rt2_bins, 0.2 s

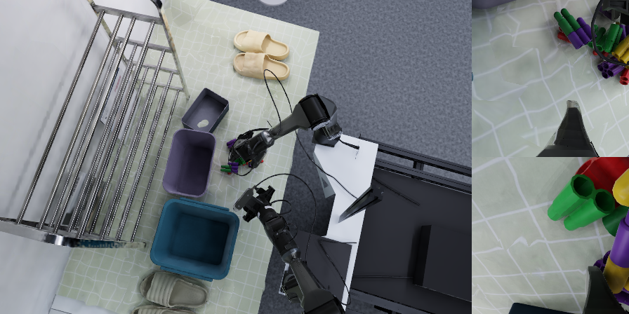R 326 -157 42, 23 -32 -92, 35 91 -23, 31. L 227 39 155, 42 -48 -77, -43 -85 30, 46. Camera 239 219 1309, 6 -25 -97, -97 -26 0

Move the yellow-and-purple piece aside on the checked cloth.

0 128 128 128 128 128 128 254 128 128 128 128 128 128 142
